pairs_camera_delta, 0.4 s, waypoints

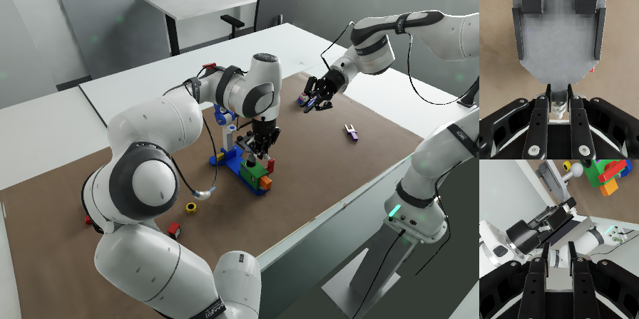R 225 -178 1002, -71 68 -18, 59 72 37, 23. L 78 -18 994, 3 71 70, 80 -44 41, 21. Camera 868, 0 -71 -70

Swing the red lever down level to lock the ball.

R: position x=-14 y=+53 z=+47 rotation rx=-15.3 ry=+16.2 rz=-2.8 grip=+8 | L: position x=-4 y=+3 z=+8 rotation rx=+0.9 ry=-1.0 rz=+1.7 grip=-21
